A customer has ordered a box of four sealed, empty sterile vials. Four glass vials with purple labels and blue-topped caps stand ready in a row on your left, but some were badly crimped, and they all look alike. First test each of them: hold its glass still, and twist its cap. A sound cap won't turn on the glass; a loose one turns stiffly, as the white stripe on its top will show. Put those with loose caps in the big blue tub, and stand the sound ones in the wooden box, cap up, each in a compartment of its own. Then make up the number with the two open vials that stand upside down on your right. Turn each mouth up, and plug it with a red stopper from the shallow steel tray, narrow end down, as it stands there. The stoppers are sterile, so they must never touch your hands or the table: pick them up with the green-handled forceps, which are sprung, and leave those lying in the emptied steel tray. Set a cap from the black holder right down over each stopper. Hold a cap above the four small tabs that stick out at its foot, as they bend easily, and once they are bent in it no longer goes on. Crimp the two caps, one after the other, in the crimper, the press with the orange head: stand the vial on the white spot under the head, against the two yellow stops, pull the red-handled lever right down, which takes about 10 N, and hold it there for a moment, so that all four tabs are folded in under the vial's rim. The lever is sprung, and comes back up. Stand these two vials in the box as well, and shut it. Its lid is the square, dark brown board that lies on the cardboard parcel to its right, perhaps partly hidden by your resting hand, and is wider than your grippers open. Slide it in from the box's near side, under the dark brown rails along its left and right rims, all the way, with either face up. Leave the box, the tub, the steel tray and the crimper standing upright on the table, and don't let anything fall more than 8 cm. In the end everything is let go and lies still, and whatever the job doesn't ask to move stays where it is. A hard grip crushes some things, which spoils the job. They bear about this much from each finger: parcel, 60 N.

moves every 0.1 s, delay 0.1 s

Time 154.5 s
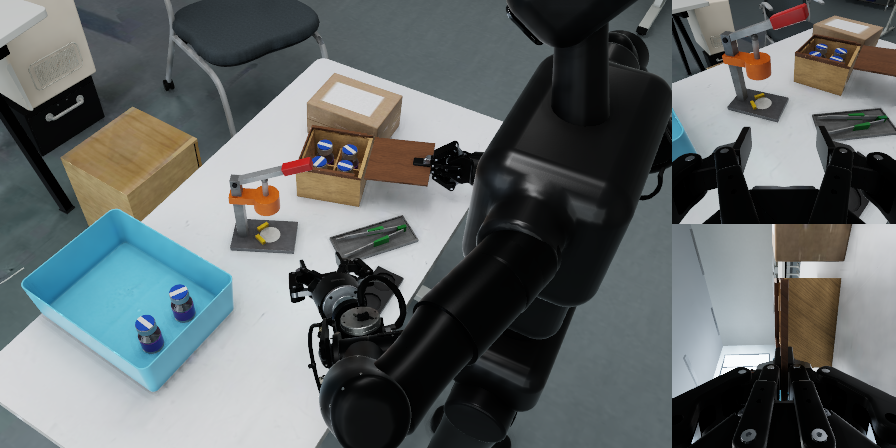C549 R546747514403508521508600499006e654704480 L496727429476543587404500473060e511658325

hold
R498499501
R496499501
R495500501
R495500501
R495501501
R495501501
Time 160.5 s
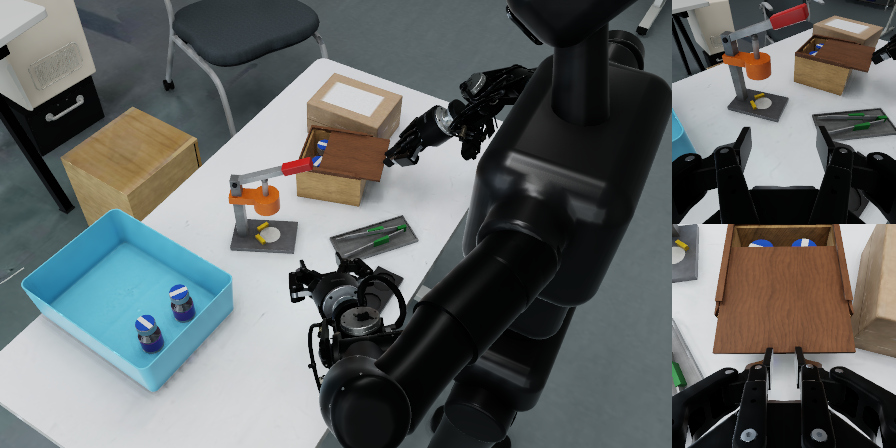C549 R530749517437577513521501598023e630691523 L496727429476543587404500473061e511658325

R477499505e475493511
R481499504e478488513
R487499506
R492500505
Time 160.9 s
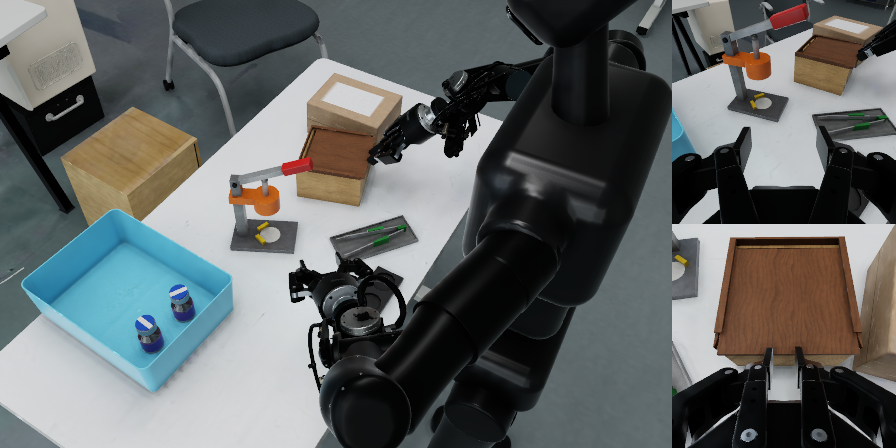C549 R522748519437576513521501598023e622690526 L496727429476543587404500473061e511658325

R495500502e491490507
R497501501e491487509
R498500503
R498501503
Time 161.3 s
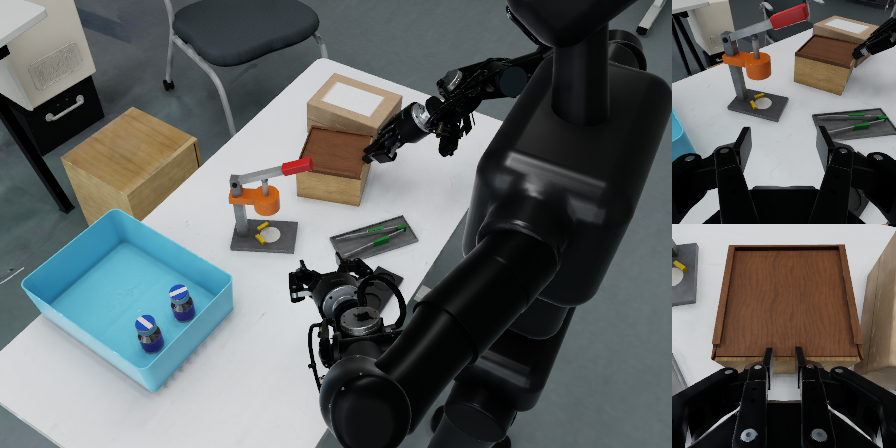C549 R520748519436576513521501598023e619687528 L496727429476543587404500473061e511658325

R497501503
R498500502e494492505
R499501502e495492505
hold
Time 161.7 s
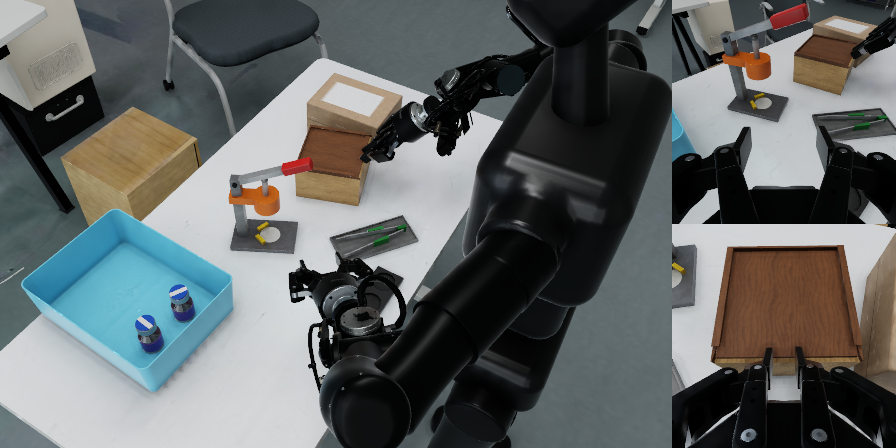C549 R519748519437576513521501598024e617686529 L496727429476543587404500473061e511658325

hold
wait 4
R510492500
R520482498
R529466504503499509500
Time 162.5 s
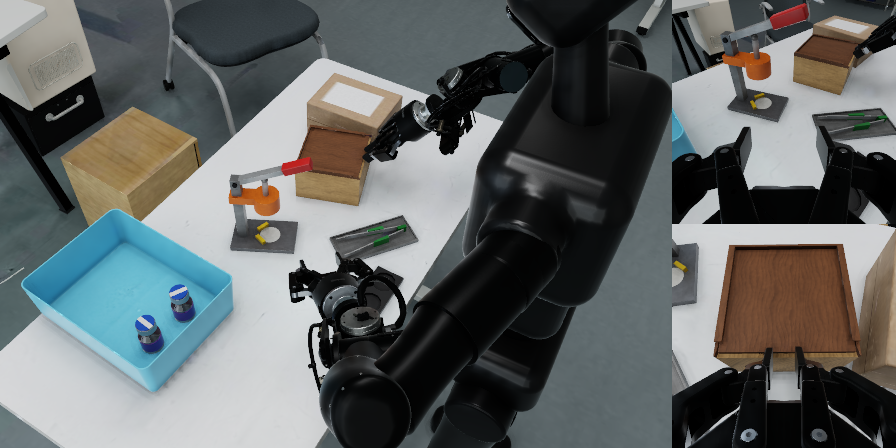C549 R521746519437576513521501598024e620682530 L496727429476543587404500473061e511658325

R535455512504497517500e556445505
R536463513504497514500e548442501
R530472514505498510500
R516487507502499505500
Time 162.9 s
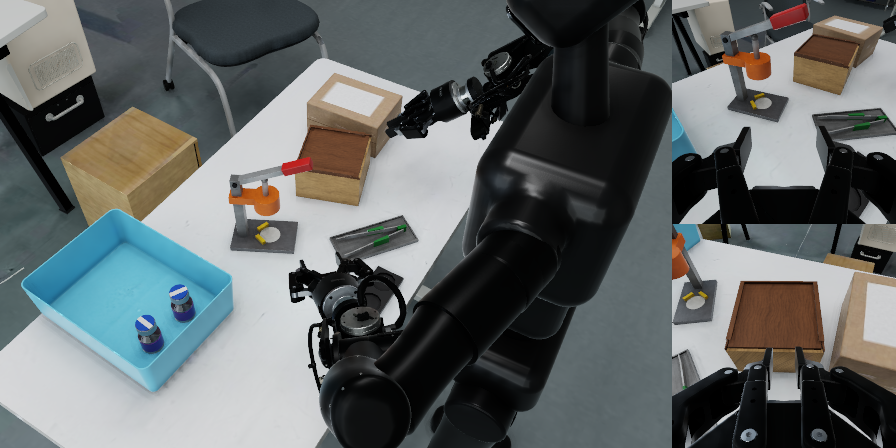C549 R532730522422561513517501599024e636666531 L496727429476543587404500473061e511658325

R507498504
hold
hold
hold
